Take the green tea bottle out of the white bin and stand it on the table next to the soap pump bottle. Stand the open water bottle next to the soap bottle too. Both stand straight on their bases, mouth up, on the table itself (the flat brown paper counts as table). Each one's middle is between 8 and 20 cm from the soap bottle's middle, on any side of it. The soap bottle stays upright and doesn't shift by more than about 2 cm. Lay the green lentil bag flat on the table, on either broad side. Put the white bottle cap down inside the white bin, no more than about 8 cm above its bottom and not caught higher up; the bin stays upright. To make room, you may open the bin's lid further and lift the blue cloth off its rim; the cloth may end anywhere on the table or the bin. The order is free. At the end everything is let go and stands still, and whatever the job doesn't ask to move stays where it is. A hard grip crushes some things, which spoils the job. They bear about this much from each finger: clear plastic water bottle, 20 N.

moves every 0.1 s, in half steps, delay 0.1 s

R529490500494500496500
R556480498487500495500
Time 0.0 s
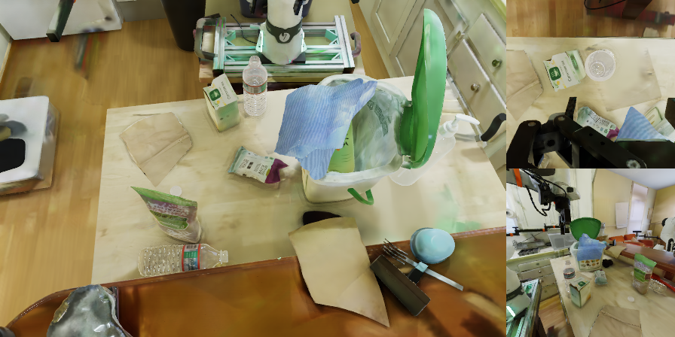C561 R509613402484598509598515512089e526553515

R584470496481500491500
R574470499481502493500
R578468501481502491500
R580468502478504490500
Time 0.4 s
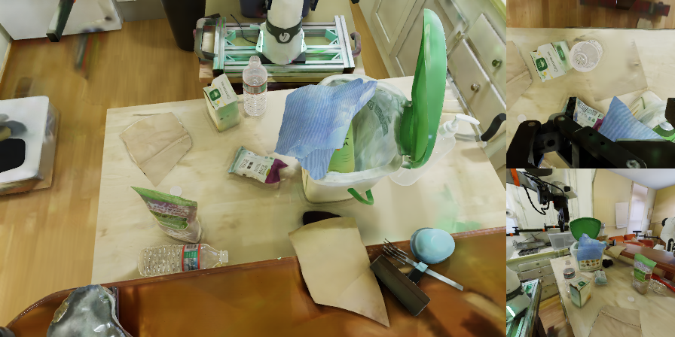C561 R519609401487599502598513512089e526554518

R590468500477504489500
R573476501481502491500
R574476503481502491500
R580476501480502490500
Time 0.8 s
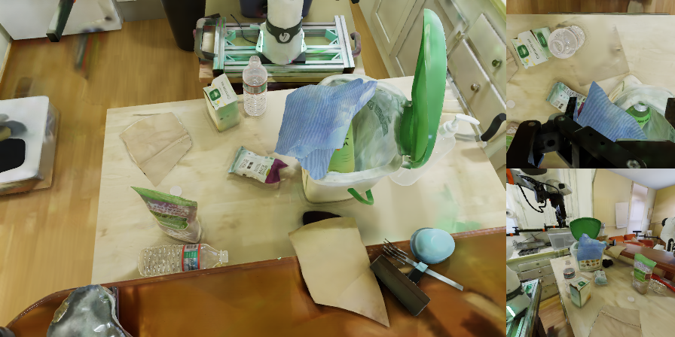C561 R530604401491599493599510511089e526556523

R590474500477504489500
R572480502481504491500
R574480503481504491500
R579478503480504490500
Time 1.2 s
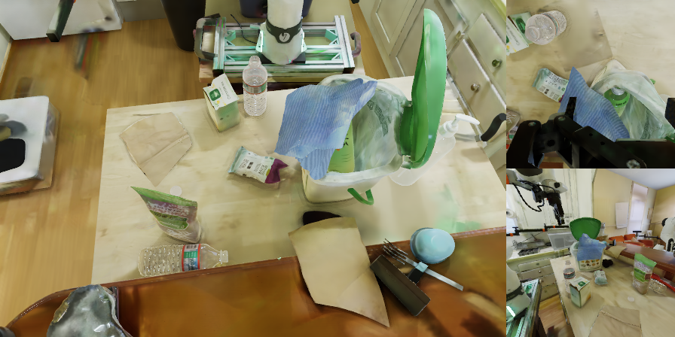C561 R541600400495599484599507510089e525558526

R590474500476502487500
R572480502482502489500
R572478504482502489500
R577476504480504490500
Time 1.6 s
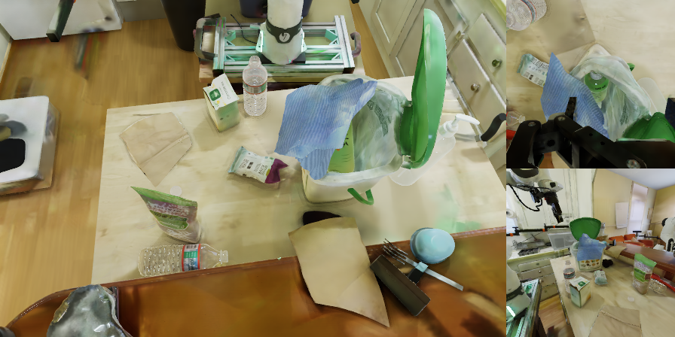C561 R552596400499597476599503510089e525560529

R584474501479504488500
R572480502482502491500
R563482504485502491500
R554484502487502491500
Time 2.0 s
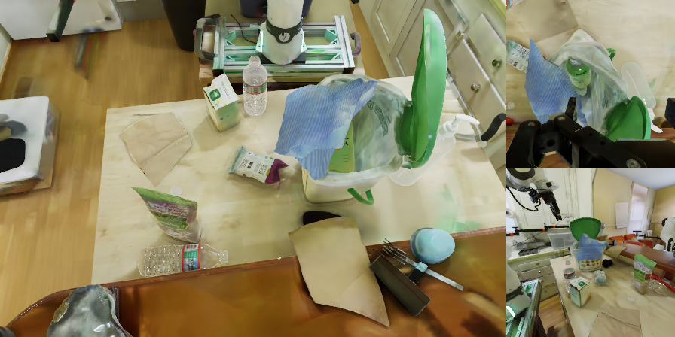C561 R563592400503594467600500509089e525562531

R549486502488502492500
R545488501490502492500
R538490502490502493500
R534492502492502493500
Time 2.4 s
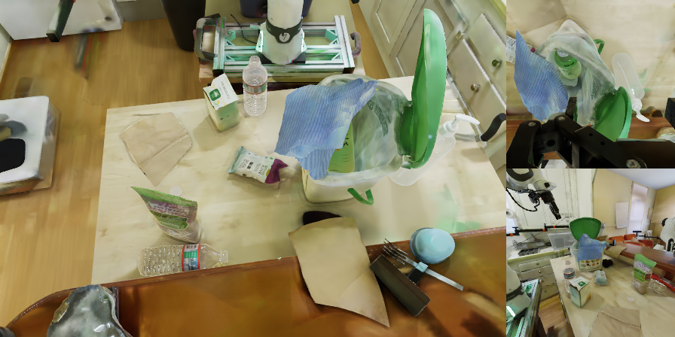C561 R569590399505593463600498509089e526562532

R529492502493502494500
R528494503493502494500
R528494503493502494500
R528492503493502494500
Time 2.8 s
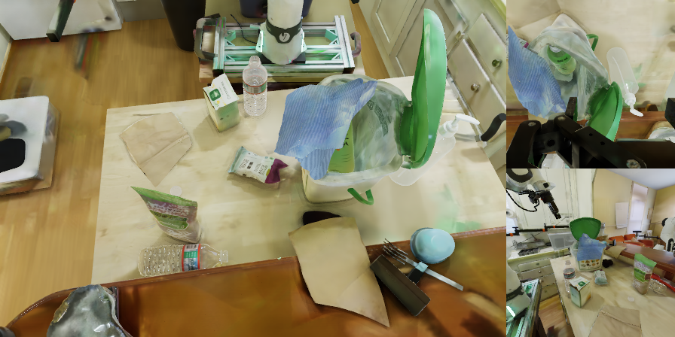C561 R572589399506592460600498509089e526563533

R521494503495502494500
R515496504496502495500
R511498504
R511500504
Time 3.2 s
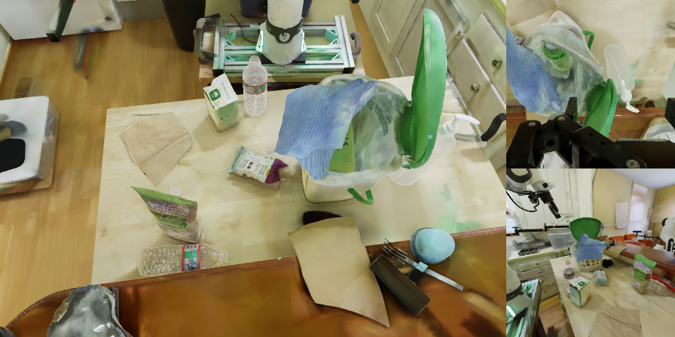C561 R574588399506591459600497509089e526563533

R511500504
R511500504
R506502504
R503502503
hold
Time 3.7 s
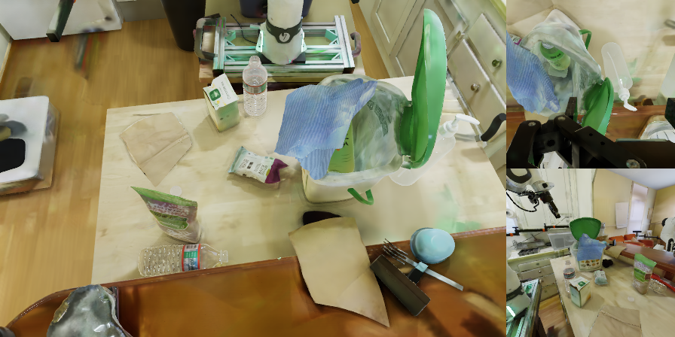C561 R575588400507590458600496508089e526563534

hold
hold
hold
hold
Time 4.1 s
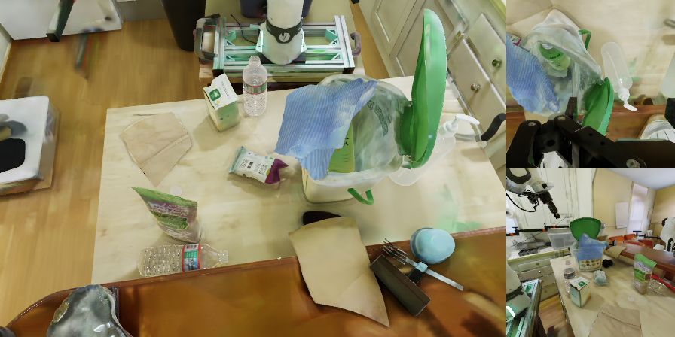C561 R575588400508590458600495508089e526563534

R474502486506504499500
R447504472511508499500
R423506456516510501500
R426506459516508501500
R420504455520508504500
R415496454521508508500
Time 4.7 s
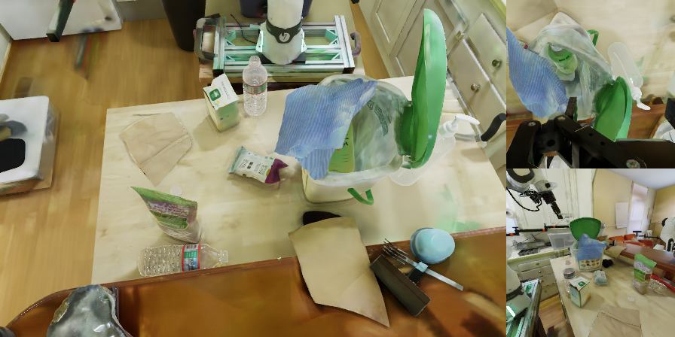C561 R567591395508592462600492502089e527561531

R404490450522508510500
R418488456519506509500
R417488450521506508500
R414488447521506508500
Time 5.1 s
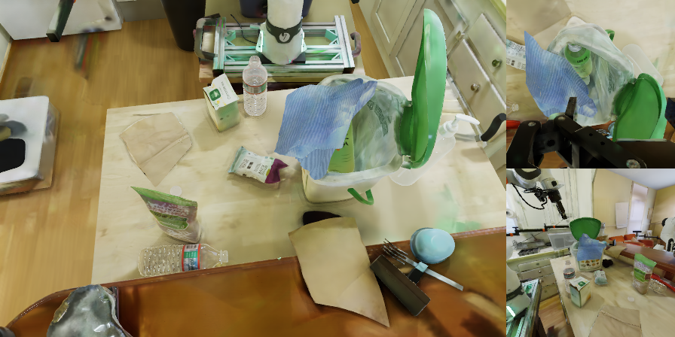C561 R557591389507595468600492496089e528557524

R405486443524506509500
R418486452521504508500
R421488444521504508500
R423490434521506508500
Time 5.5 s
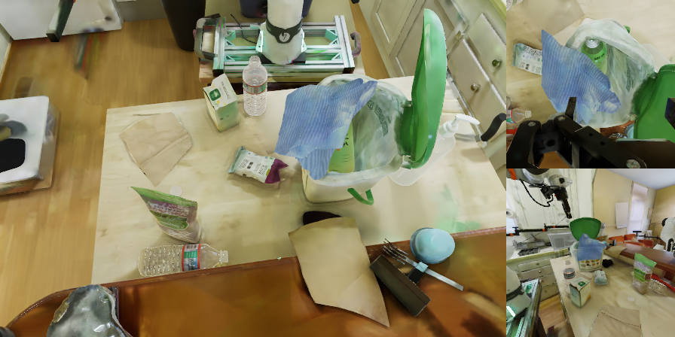C561 R547591382505597475599492492089e528553514

R419492425524508509500
R431492437521506508500
R440496427523506507500
R449498418523506507500
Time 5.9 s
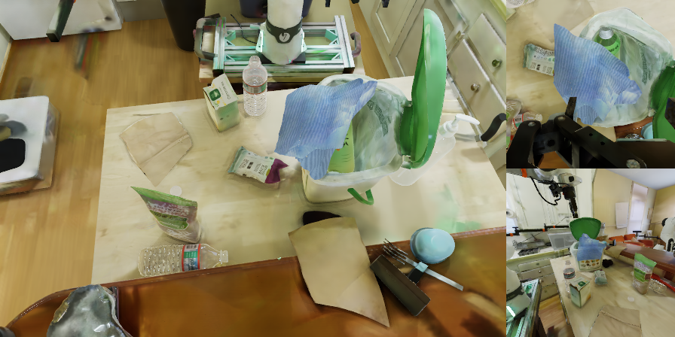C561 R540591373504598482599493487089e528549502

R450498406526508508500
R457498421521508508500
R477500418521510508500
R495498417523512507500
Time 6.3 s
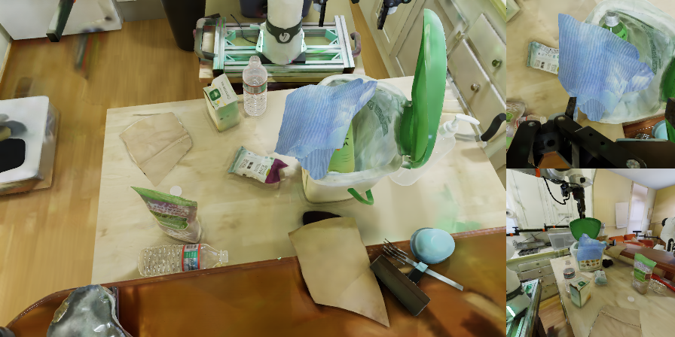C561 R537593362504599490598495484089e528548486

R507496415523512507500
R526494428519510507500
R540494444512506508500
R550494461510504508500
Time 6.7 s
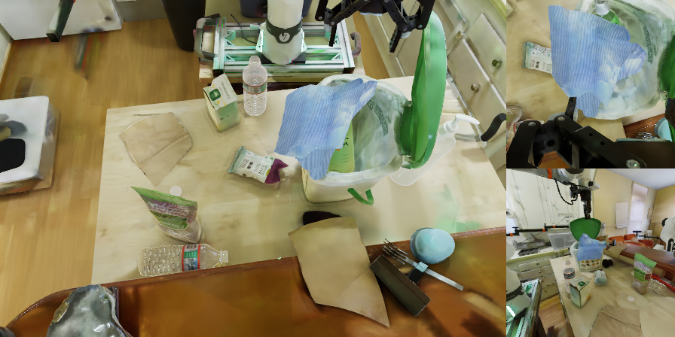C561 R543594353504600497598495479089e528548472

R554490475507502510500
R555488481506502508500
R553490482506502508500
R528494485506504508500
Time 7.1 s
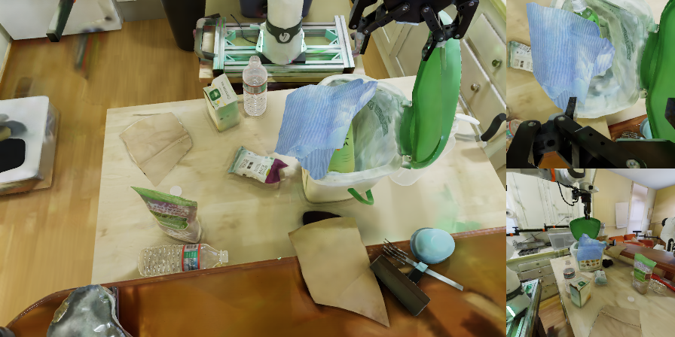C561 R555593350504600497598496479089e529550466

R523498483506504508500
R518498483506502508500
R519498484506502508500
R509498487506502508500
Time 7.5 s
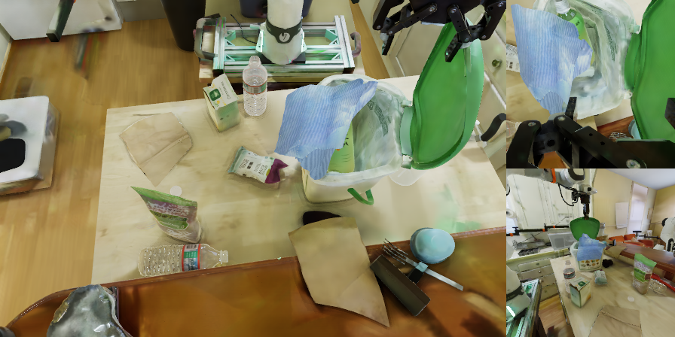C561 R562593349504600498598496479089e530551463

R505498487504502509500
R501498488504502509500
R499498489504502509500
R499498489504502509500
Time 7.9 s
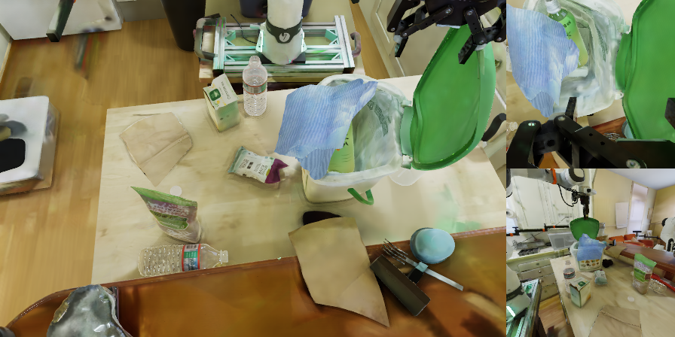C561 R566593348504600498598496479089e531551461

R498498490504502509500
R498498490506504508500
R498498490506504508500
R493500490504502509500
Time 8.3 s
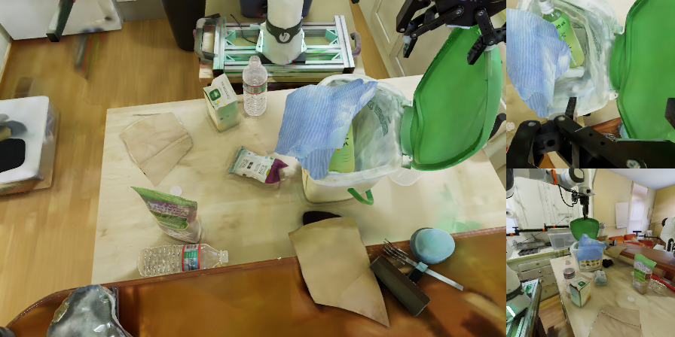C561 R569593347504600498598496479089e531552459

R487500491504502509500
R481500491504502509500
R479498492503502507500
R477498493503502507500
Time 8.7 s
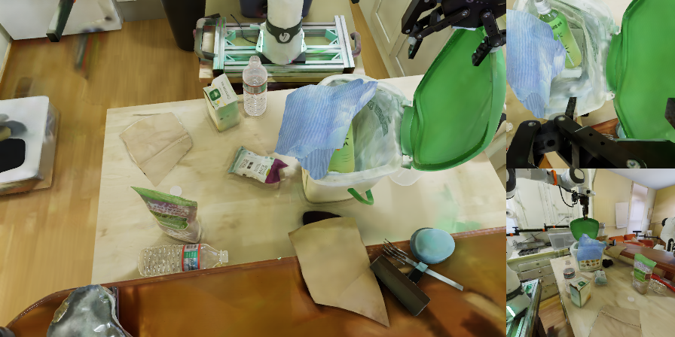C561 R570593347504600498598496479089e532552458

R478498495503502507500
R481498493503502507500
R489500494
R494500496
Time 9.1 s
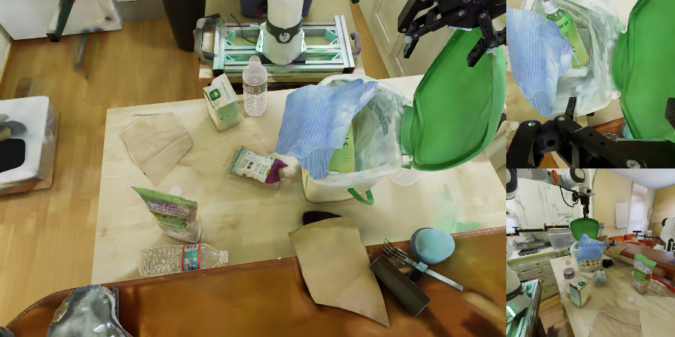C561 R567593346500600500598500478089e532553457

hold
hold
R503498503
R502498504
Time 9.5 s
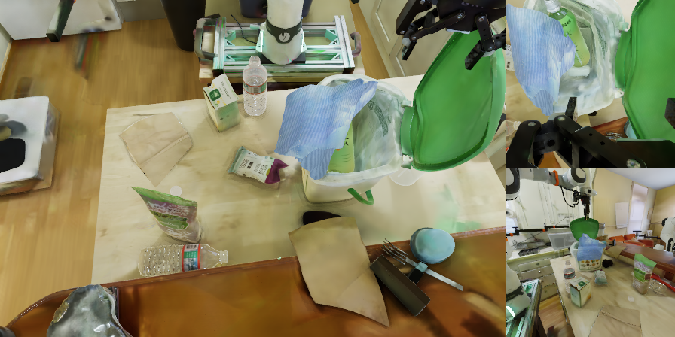C561 R567593346500600500598500478089e532553455

hold
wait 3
R477516517
R455530532
R435546545
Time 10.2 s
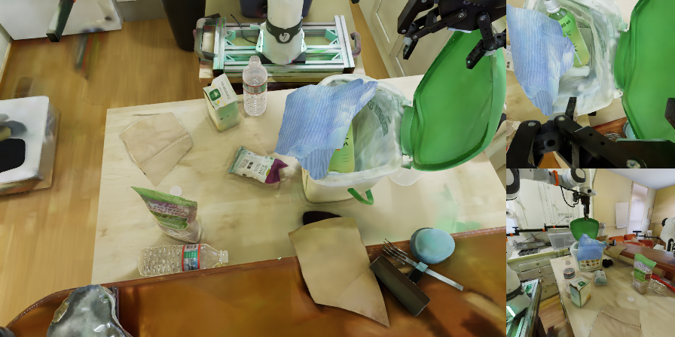C561 R566593347499600501597501477089e532553457

R441538540
R440546546
R441552549496498495500
R444558550497496493500
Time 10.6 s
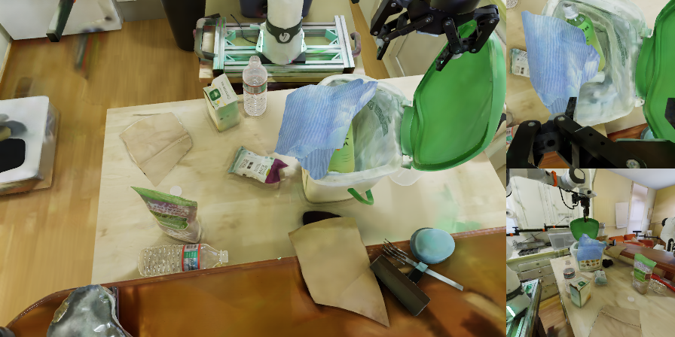C561 R557599351496600502597504477089e530550464

R448572549496496491500
R453582546496498491500
R468568537496498491500
R482574528496498491500
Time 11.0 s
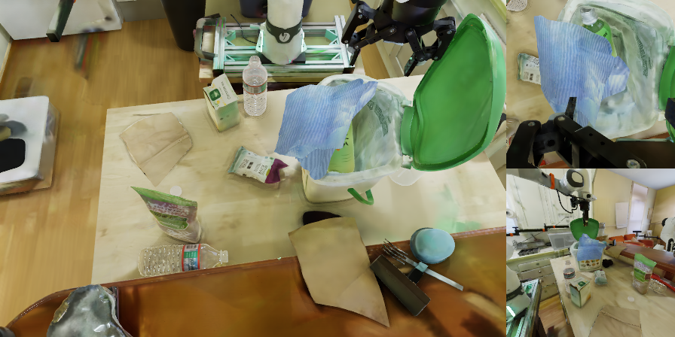C561 R550608356496600502597504477089e529549471

R494580520496498491500
R498588514496498491500
R499594512496498491500
R501578511496498491500
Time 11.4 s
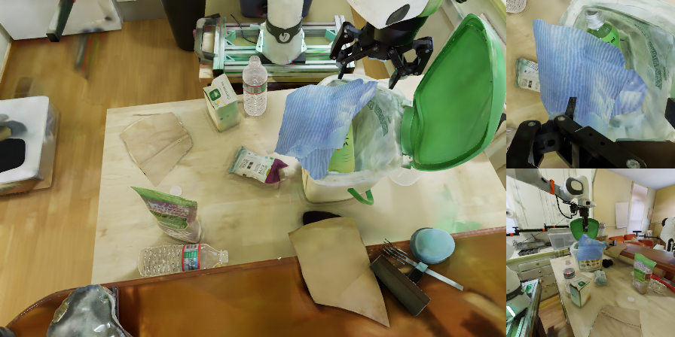C561 R549619357496600502597504477089e529548474

R501560511496498491500
R500542509496498491500
R502532508493498490500
R501522506493498490500
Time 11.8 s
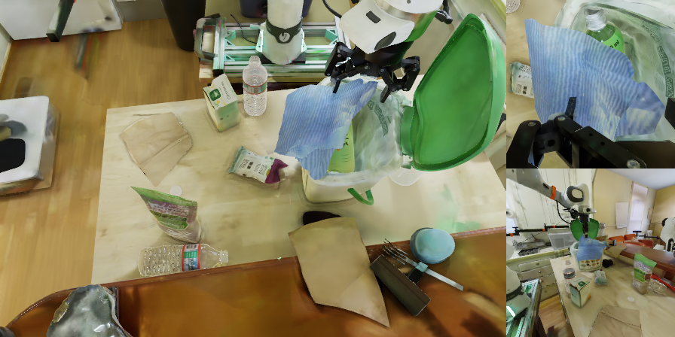C561 R549627358496600502597504477089e529548474

R501514506494498492500
R502506508496498491460
R501504506496498491460
R501504506496498491460
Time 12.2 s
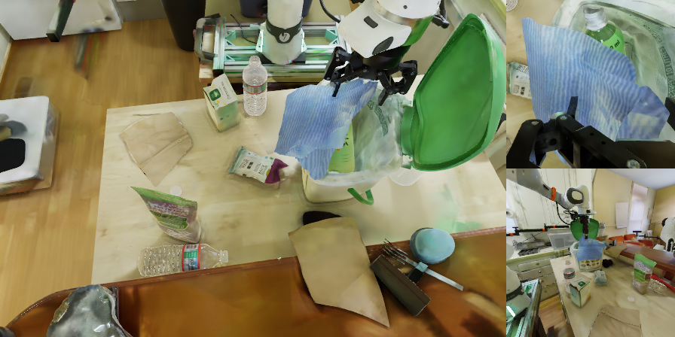C561 R549628358496600502597504478076e529548474

R501504506496498491460
R499504507497500493460
R498502505497500495460
R497500503498500496460
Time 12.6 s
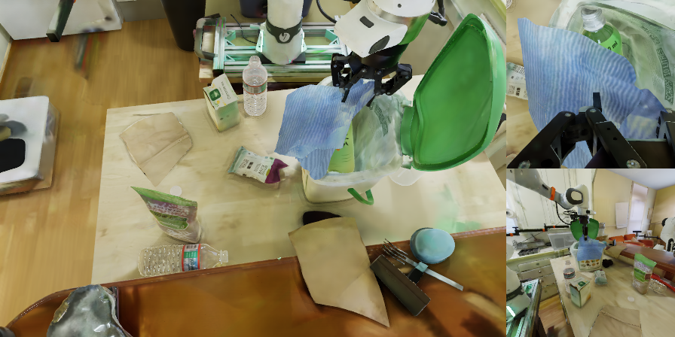C561 R549629359500600500598500478035e529548476

R500500500499500498465
R502500499500500500475
R501500497500500500485
R503500497500500500491
